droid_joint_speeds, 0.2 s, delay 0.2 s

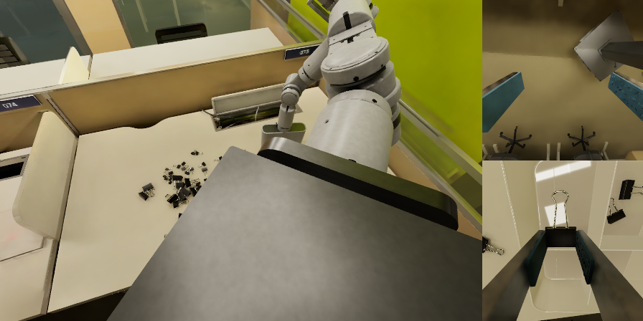R joints -31 13 -29 -83 88 30 68, 175 -667 80, 1 0 -100, -86 -52 -1, 30. L joints -142 -67 123 -107 -64 131 -15, 414 411 400, -4 -5 -100, -66 -74 6, 94. Torso joints 425. Base. Head -63 52. Camera 28 -58 861, 29 -53 -80, -89 -46 -2

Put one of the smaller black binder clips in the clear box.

[-0.15, 0.12, 0.00, 0.13, 0.08, -0.12, -0.01, 0.80, 0.00, 0.00, 0.00, 0.00, 0.00, 0.00, 0.00, 0.00, 0.000, 0.000, 0.000, 0.00, 0.00, 0.00]
